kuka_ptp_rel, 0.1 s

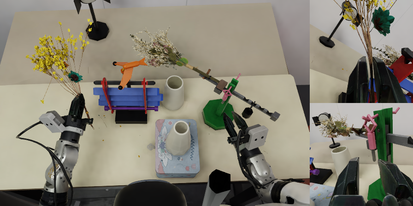R joints -43 -99 93 -24 85 -65 -7, 298 -227 174, 96 29 0, 28 -94 -17, 22. L joints -13 42 9 -23 -82 12 17, 361 196 204, 98 -17 13, -21 -76 61, 6. Camera -9 -3 864, 46 -2 -89, -5 -100 -1

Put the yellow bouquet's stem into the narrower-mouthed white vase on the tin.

R: GRIP(22.6)
L: PTP_REL {A1 0.25, A2 -1.52, A3 -0.66, A4 -1.60, A5 2.77, A6 -2.14, A7 -1.86}
L: GRIP(3.6)
